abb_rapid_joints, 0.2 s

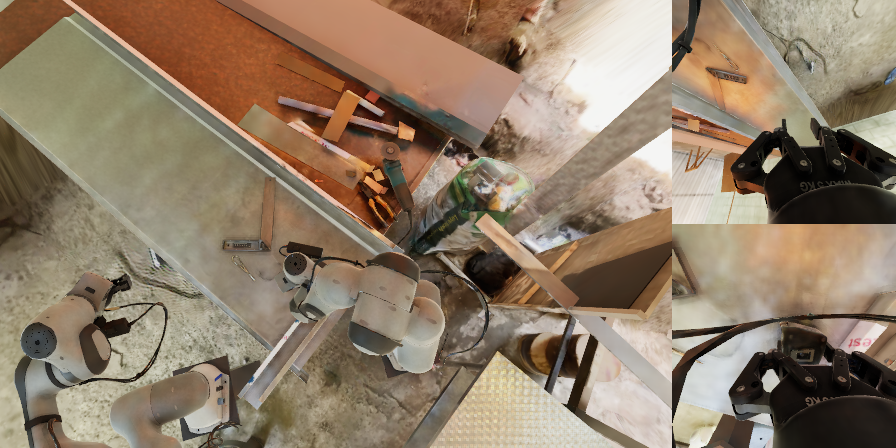R joints 64 11 -14 -156 10 166 -110, 262 -76 17, -1 -1 -100, -47 -88 1, 69. L joints 2 -63 8 -161 4 127 7, 351 421 390, 48 0 -88, 1 100 0, 46. Camera 51 -142 1450, 26 -7 -96, -27 -96 0
T_ROB_R: MoveAbsJ [64.4,10.7,-14.0,-156.1,10.0,166.3,-109.8], vmax, fine, tool0;
T_ROB_R: g_MoveTo 69.0;
T_ROB_L: MoveAbsJ [2.2,-62.9,7.8,-161.5,4.2,126.7,7.3], vmax, fine, tool0;
T_ROB_L: g_MoveTo 45.9;

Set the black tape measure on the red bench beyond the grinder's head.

T_ROB_R: MoveAbsJ [65.4,1.6,-18.5,-157.3,1.1,158.8,-102.4], vmax, fine, tool0;
T_ROB_R: g_MoveTo 28.7;
T_ROB_L: g_MoveTo 27.9;
